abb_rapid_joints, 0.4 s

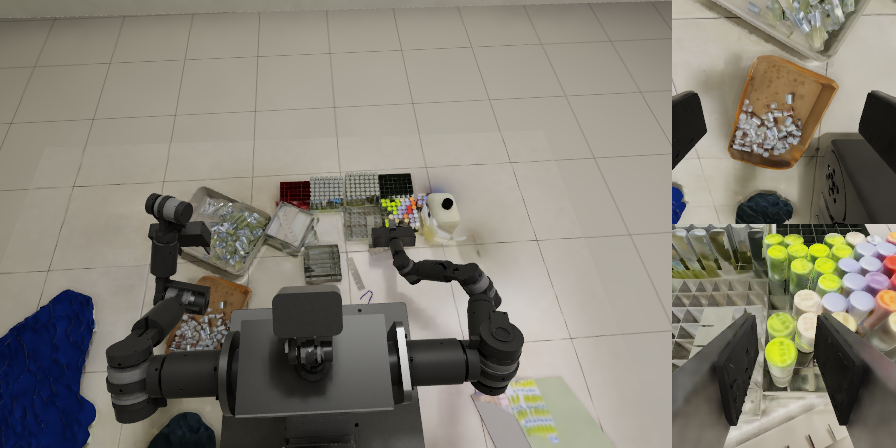R joints 150 -74 -38 55 -3 -39 -51, 602 -289 97, 79 -2 -62, -2 -100 1, 30. L joints -127 -90 104 -101 -13 136 -21, 418 405 323, 0 -1 -100, 1 -100 1, 86. Camera -100 -36 1480, 46 -2 -89, -5 -100 0
T_ROB_R: MoveAbsJ [150.2,-74.4,-37.7,55.4,-3.4,-39.0,-50.8], vmax, fine, tool0;
T_ROB_R: g_MoveTo 30.1;
T_ROB_L: MoveAbsJ [-126.7,-89.7,104.0,-100.6,-12.9,135.9,-20.9], vmax, fine, tool0;
T_ROB_L: g_MoveTo 86.0;

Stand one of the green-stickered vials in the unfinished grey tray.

T_ROB_R: MoveAbsJ [147.9,-76.7,-38.3,49.3,-4.7,-36.3,-48.3], vmax, fine, tool0;
T_ROB_R: g_MoveTo 24.3;
